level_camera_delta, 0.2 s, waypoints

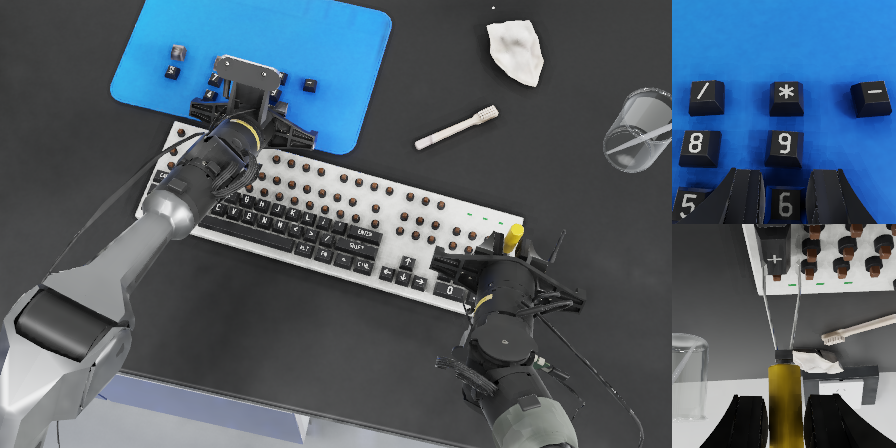R 194 879 316, 23 61 76, -96 0 29, 13. L -90 971 545, 20 66 72, 95 3 -30, 15. Camera 990, 0 93 36, 100 0 0

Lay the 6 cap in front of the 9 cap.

R499500500500500500487 L504498502504502499485
